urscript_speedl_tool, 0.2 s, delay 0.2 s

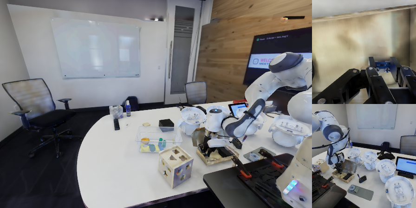R 377 640 716, 0 100 0, -99 0 -13, 29. Camera 655, 1 35 94, 100 -3 0

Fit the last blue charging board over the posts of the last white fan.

speedl(in_tool([0.002, 0.003, -0.152, 0.01, -0.02, -0.22]), a=5)
rq_move(254)
